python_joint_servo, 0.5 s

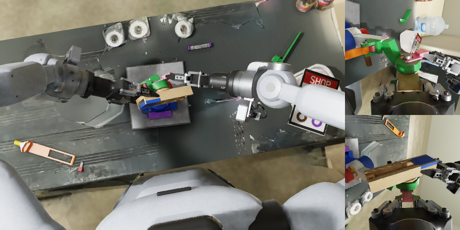R joints -8 22 -63 112 -51 11 3, 406 -48 341, 36 82 -44, -6 49 87, 22. L joints -45 -66 134 -91 -154 34 45, 359 13 337, -25 -83 -50, 10 -53 84, 44. Camera 118 1 1500, 16 -3 -99, -18 -98 0
right.servo_j([-0.134, 0.392, -1.097, 1.949, -0.894, 0.194, 0.051])
right.gripper.move(0.022)
left.servo_j([-0.784, -1.147, 2.345, -1.585, -2.686, 0.598, 0.781])
left.gripper.move(0.044)

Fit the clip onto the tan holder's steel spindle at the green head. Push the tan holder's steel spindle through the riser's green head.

right.servo_j([-0.139, 0.404, -1.101, 1.952, -0.892, 0.182, 0.040])
right.gripper.move(0.035)
left.servo_j([-0.796, -1.170, 2.373, -1.598, -2.701, 0.572, 0.799])
left.gripper.move(0.000)
